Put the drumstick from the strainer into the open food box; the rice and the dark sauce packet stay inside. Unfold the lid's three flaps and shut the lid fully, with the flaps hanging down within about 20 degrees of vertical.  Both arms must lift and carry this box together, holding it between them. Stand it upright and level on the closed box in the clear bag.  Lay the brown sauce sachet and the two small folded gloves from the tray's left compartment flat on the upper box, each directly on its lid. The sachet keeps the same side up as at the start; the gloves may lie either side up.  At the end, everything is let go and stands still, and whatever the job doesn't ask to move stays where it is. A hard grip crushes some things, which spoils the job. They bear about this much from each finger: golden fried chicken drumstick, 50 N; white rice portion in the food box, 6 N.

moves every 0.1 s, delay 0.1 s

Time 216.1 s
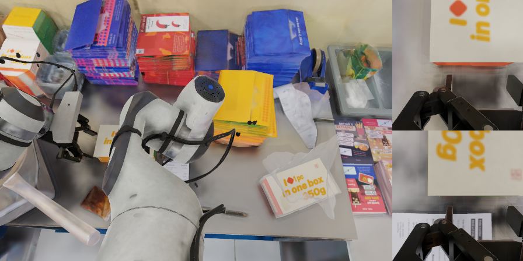C565 R472685319463593499500501600073e502563218 L420682316541591501500500400072e422530250

L497511510500500504500
L497511510500500504500
L498510508499500503500
L499508506
L500506504
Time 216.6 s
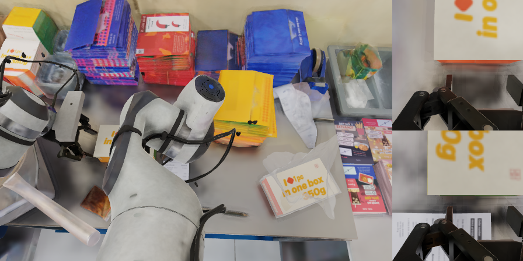C565 R472685319463593499500501600073e502563218 L419684318538592500500500400072e423531252

L500502502
hold
L500497500
L501496500
L501496500
L501496500
L501496500
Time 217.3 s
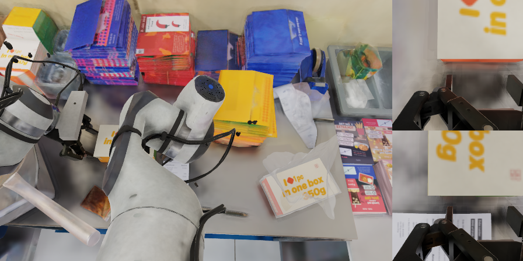C565 R472685319463593499500501600073e502563218 L419686319537593499500499400072e424532254

L501496499
L500496499
L500497499
L500498498
L500499497
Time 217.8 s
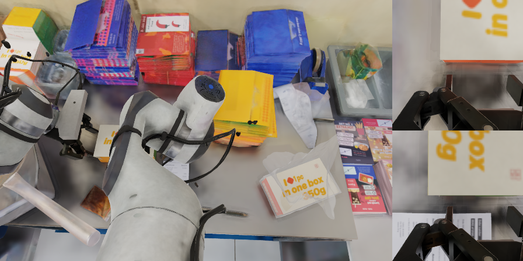C565 R472685319463593499500501600073e502563217 L419685320537593500500500400072e424532254

L500500496
L500500496
L500500497
hold
hold
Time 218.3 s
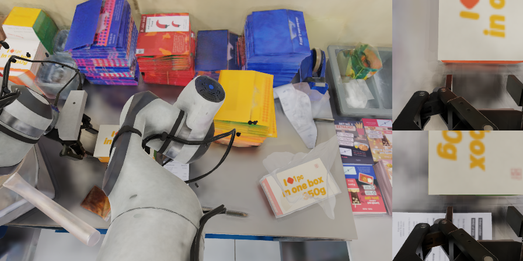C565 R472685319463593499500501600073e502563217 L419685319538593500501500400072e424532254

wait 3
R498500500 L502500501
R496500501 L504501501
R495500501 L507501502
R493500502 L509501503501502500500
R484500502500501501500 L500501503
R476500503 L490501503
R468500503 L480501504
R463501504 L472501504500502501500
R486504505 L491501505
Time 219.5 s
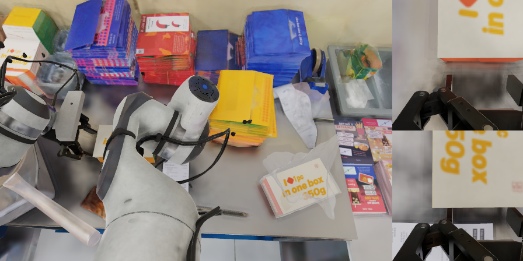C565 R467684318462593499500501600073e502563217 L417685319538593501500501400072e423532253

R509506506 L514502505
R530507508 L534503505498503500500
R542507508 L546502505498503500500
R519504507 L524502505
R491502505e495508500 L497502504
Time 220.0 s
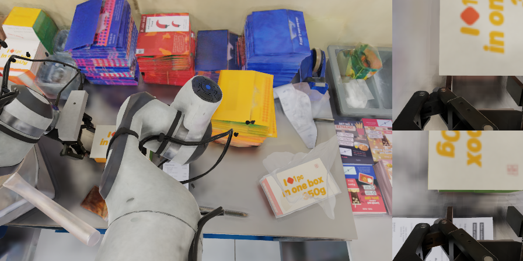C565 R472685319464593500501501600073e502563217 L421685320539592500497501400072e423532253

R465500503e493513498 L472502503
R451501503 L458502503
R474503505 L479502503
R502508507 L506502503
R527510509 L532504504497502501500
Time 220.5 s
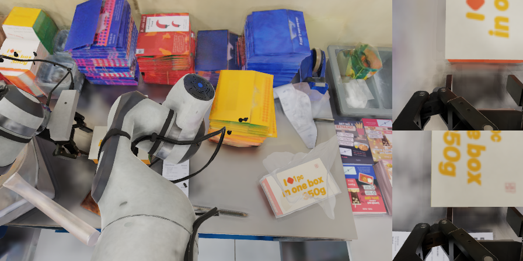C565 R465682318461592499500502600072e502563216 L415684320538592503500503400072e422532253

R541510510 L546504505497503501500
R519508509 L524503504
R492506507 L496503503
R466504505 L471502502
R452504505 L457502502
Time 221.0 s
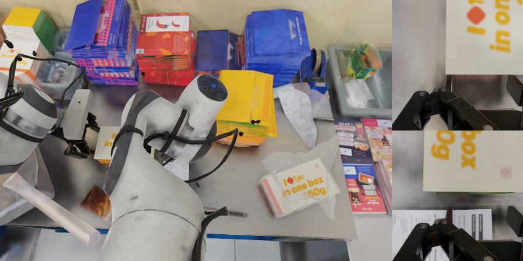C565 R472684319463593499501502600072e502563217 L422684320539592500498501400072e424532253

R474506506 L479503503
R502508509e492515499 L506503503
R528511511502502498500e494511500 L531504504498503501500
R541511511502502498500 L546504505498503501500
R519509509 L524504504
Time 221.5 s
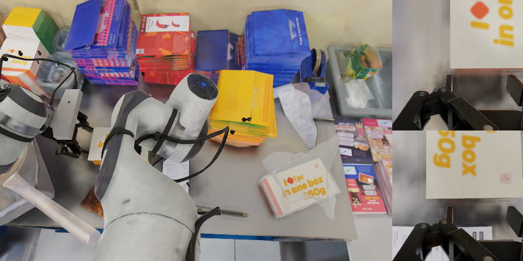C565 R469683319462593499501502600072e502563216 L418684320539592501499502400072e422532253

R491507507 L497503503
R464506506 L472503502
R451506506 L457503501
R472508507 L477503502
R498511510 L502504502
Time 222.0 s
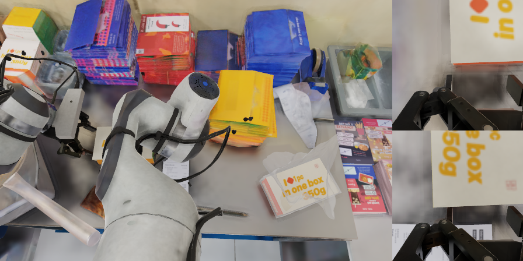C565 R466682318461592498501502600072e502563216 L416684321538592502500503400072e423532253

R511513512502502498500 L515504503497503501500
R519512512502502498500 L525504504497503501500
R522510512 L527504504497502501500
R523508511 L526504504
R520507510 L523504503
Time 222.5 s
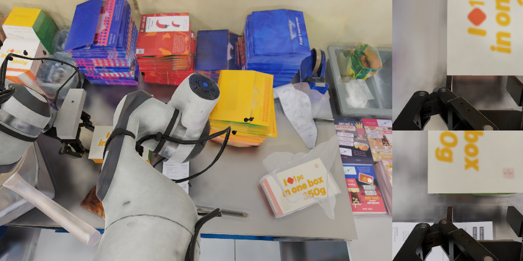C565 R469683318463593499502502600072e502564216 L420684321539592501498502400072e423532253

R512507508 L513503503
R505506507 L505503503
R501505506 L499503502
R499505506 L496503502
R499505506 L493503502
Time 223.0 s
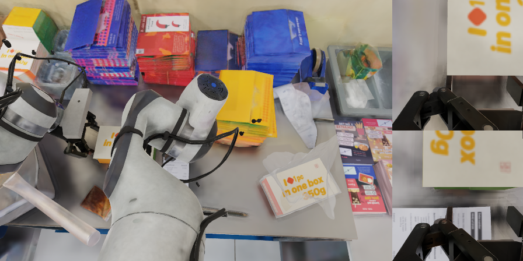C565 R474684319464593499502502600072e502564216 L423684321539592500497501400072e424532253

R499505506 L490503502
R500505506 L490503501
R500505505 L493503502
R499504503 L495503502
R498503502 L497503502
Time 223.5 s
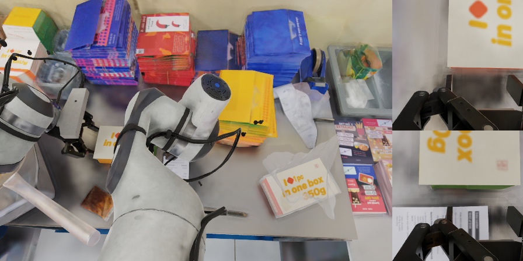C565 R474684320463593500502501600072e502564217 L421684321539592501499501400072e423532253

R497502501 L497503502
R496500501 L497503502
R497500501 L497503502
R498499500 L497503502
L498503502
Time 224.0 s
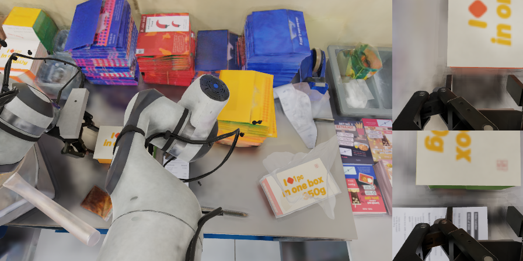C565 R474685320463593500502500600072e501565217 L420684321538592501498501400072e423532254

L498504501
L499504501
L499504500
L500503500
hold
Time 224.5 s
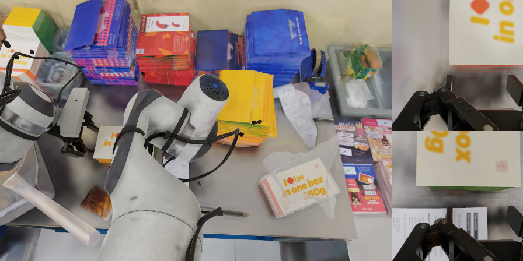C565 R474685320463593500501500600072e501565217 L420685321537593500498500400072e423532254

hold
hold
L501498500
L501498500
L502498500
L501498500
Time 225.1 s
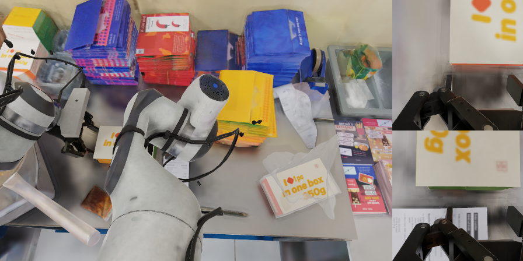C565 R474685320463593500502501600072e501565216 L420685321537593499498500400072e423533255

L502499499
L502499499
L502499499
L501499499
L502499499
L501499499
R502488494505493501475 L496484497
R504476489509486501475 L490469495
R506466484514480501460 L484455493
R508459478515477501470 L481444491
R508462474515476502460 L478443489502499499500
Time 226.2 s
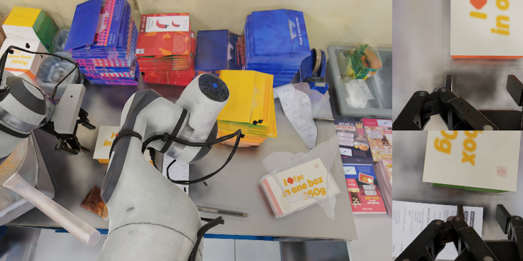C565 R474680320464593504490492599039e502564212 L416680322535593498497499400072e422531251

R508468473514477502469 L478447487502499500500
R508479477509482502479 L484461488
R506485478509483502494 L482466489502499502500
R504487480510482502500 L477469491501500504500
R503489482509484502500 L479474492500500504500
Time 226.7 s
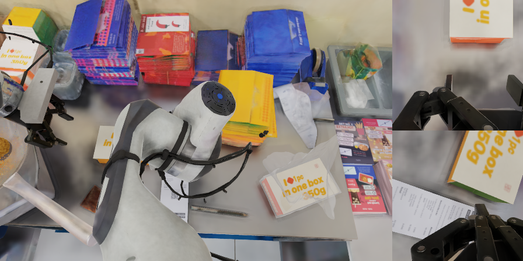C565 R474671315463592510468477592000e505558202 L408664321534594499498500400072e416525237

R499491480509483502500 L476471494501500504500
R496492478510482502500 L473467496501500505500
R496493480509484502500 L475470497501500504500
R495495479511482502500 L484477499
R494496478512480502500 L493486499
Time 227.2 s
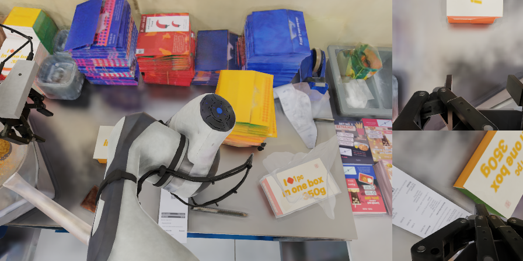C565 R471668310461591514448465578000e508555196 L397654319526597499497500400072e413523228

R493497477514477503500 L498493499
R493497476514476502500 L500496499
R492497475515476502500e511495480 L501497499
R490497475515476502500e510497479 L501497499
R488499477515476501500 L500497500
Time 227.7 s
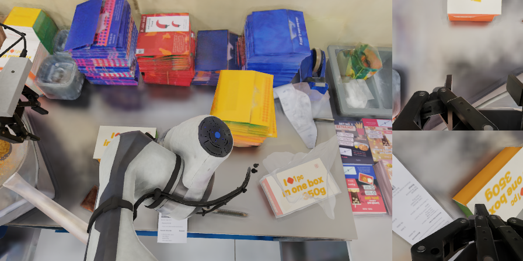C565 R465667303455587518430453554000e510555189 L396652319526597500498501400072e412523226

R488502481516476500500 L500497500
R486505487517477500500 L500497500
R485508492517477499500 L500497500
R481514497518477498500
R478517500518478498500
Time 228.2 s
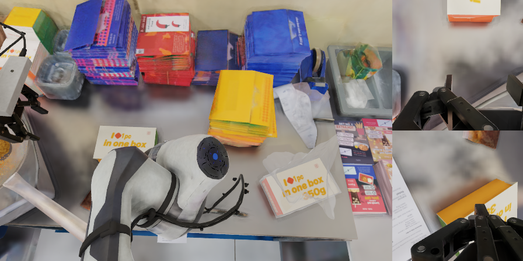C565 R457666297447583519420444521000e511556184 L396652319526597500497501400072e412523226

R480516503514483498500
R482518506512486498500
R484519508510488498500
R485518509509489498500
R488517510507491499500
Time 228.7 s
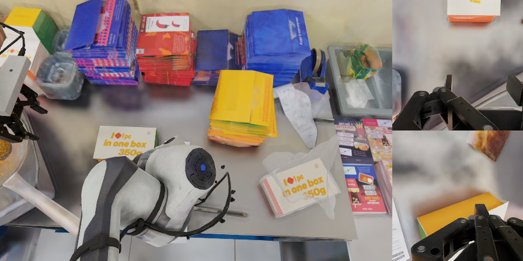C565 R449670295444580521418443497000e508562182 L396651319526597500497501400072e412523225

R493516510505494499500
R497516509503496499500
R499516508502498499500
R499516508
R499516508
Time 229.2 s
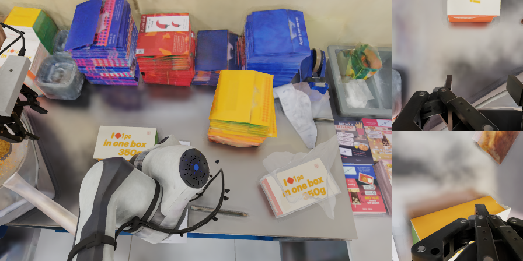C565 R447673297444580521417444491000e505567182 L396651319526597500497501400072e412523225

R500514508
R500512507
R500509506
R500507505
R500506505
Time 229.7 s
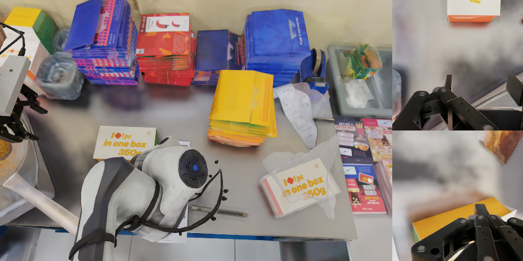C565 R447676297444580521417444491000e504569183 L396651319526597500497501400072e412523225

R501506505
R501506505
R501505504
R500503502
hold
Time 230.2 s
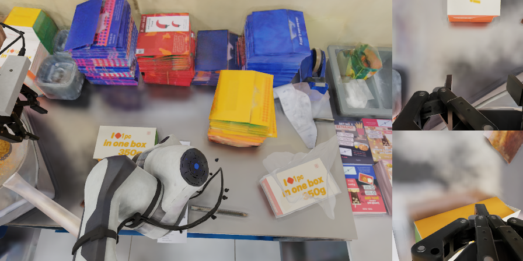C565 R447678299444580521417445489000e503570184 L396651319526597500497501400072e412523225

hold
R499498499
R500498499
R500498499
R501498499
R501498499
R501498499
R501498499
R501498499
R501498499
R501498499
R501498499
R501499498
R501499498
R501499498
R501499498
R500499501
R500498505
R499498508
R499498511
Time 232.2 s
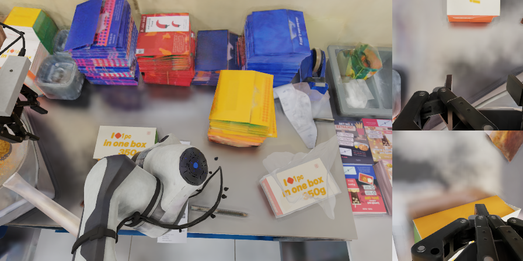C565 R447677300444580522417445489000e502571184 L396651319526597500497501400072e412523225

R499496510
R498494508
R498491506
R498488505
R498485504
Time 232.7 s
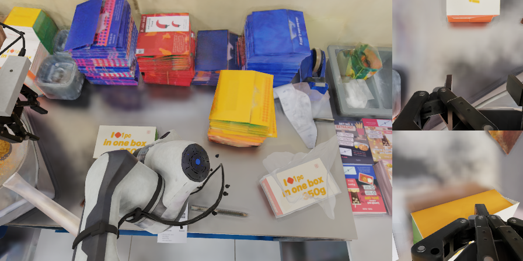C565 R447675302443579523418444489000e502571184 L396651319526597500497501400072e412523225

R498482503
R498481503
R498480502498499498500
R499481503498499498500
R499481504498499498500
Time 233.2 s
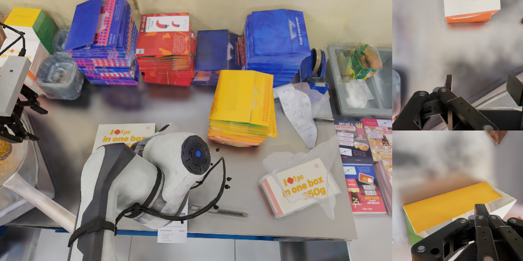C565 R447669304443578524418444489000e503569184 L396652319526597500497500400072e412523225

R499482505498499498500
R499483506498499498500
R499484508498499496500
R499484509498499495500
R499485511498500493500
